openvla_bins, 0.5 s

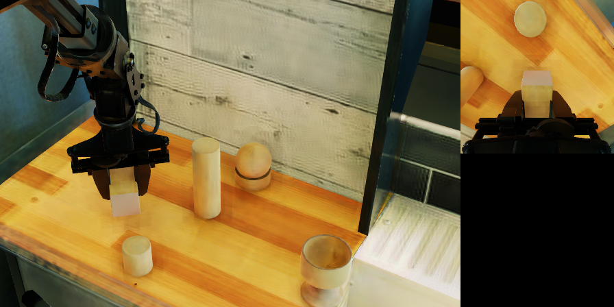R -114 30 755, -2 71 70, -98 12 -15, 29. Camera 524, 0 -80 -61

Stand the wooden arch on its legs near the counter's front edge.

126 146 126 130 130 130 101
